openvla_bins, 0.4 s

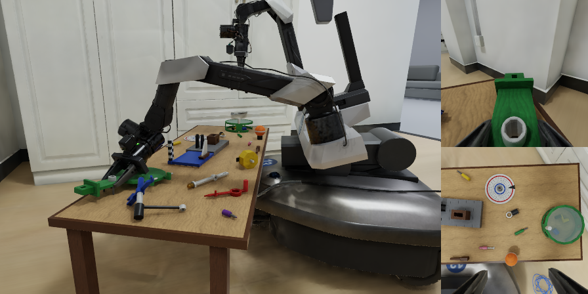R 93 -347 1294, -1 97 24, 20 -24 95, 63. L -284 89 736, -45 62 -64, -86 -12 49, 44. Camera 600, 0 -97 -25

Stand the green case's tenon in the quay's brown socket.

119 157 120 94 114 131 136 138 97 126 124 141 117 0
